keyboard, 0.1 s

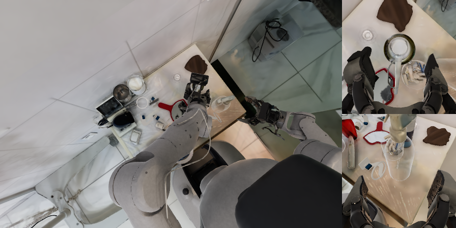R 317 862 124, -89 31 33, 35 0 94, 101. L 120 848 208, 13 71 69, 98 -1 -18, 80. Camera 995, 0 99 11, 100 0 0

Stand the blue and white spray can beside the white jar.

R> x1 L> f6 w6
